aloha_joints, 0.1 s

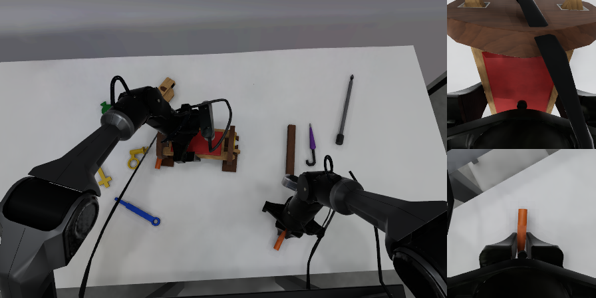R joints 21 123 -52 25 42 32, 204 -132 29, -34 13 -93, 46 89 -4, 12. L joints -19 138 -101 -26 56 92, 427 80 69, -4 -37 -93, 99 -10 0, 80. Camera 177 18 774, 31 -1 -95, -3 -100 0
[-0.331, 2.416, -1.763, -0.449, 0.971, 1.607, 0.81, 0.362, 2.154, -0.911, 0.442, 0.736, 0.557, 0.12]

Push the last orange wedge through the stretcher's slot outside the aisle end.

[-0.331, 2.416, -1.763, -0.449, 0.971, 1.607, 0.69, 0.263, 2.079, -0.905, 0.561, 0.736, 0.622, 0.00]
